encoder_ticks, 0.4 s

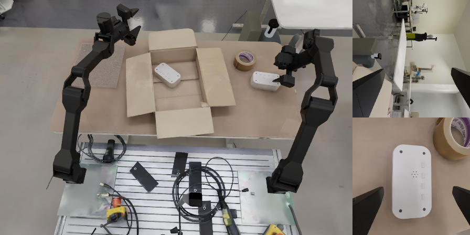R joints -13 136 128 -72 -24 -96, 501 -451 107, 24 37 -90, 97 -12 21, 85. L joints -10 148 129 14 25 -88, 692 206 224, 81 -58 -7, 6 -4 100, 86. Camera -152 -21 904, 44 3 -90, 5 -100 -1
1902,3595,3499,1227,1772,955,85,1930,3730,3516,2210,2335,1042,86

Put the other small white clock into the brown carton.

1906,3620,3476,1258,1774,962,86,1932,3730,3516,2210,2336,1045,86
